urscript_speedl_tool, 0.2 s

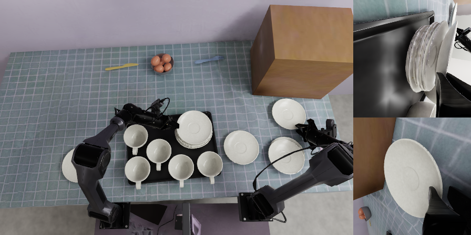R 538 1007 343, -27 71 65, 29 70 -65, 22. L -20 947 337, 84 54 -6, 54 -84 -6, 4. Camera 1033, -2 93 37, 100 2 0

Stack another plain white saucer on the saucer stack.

speedl(in_tool([0.000, 0.000, 0.000, -0.02, -0.01, 0.01]), a=5) # right
rq_move(255) # right
speedl(in_tool([-0.004, -0.003, 0.004, 0.20, -0.02, -0.01]), a=5) # left
rq_move(206) # left
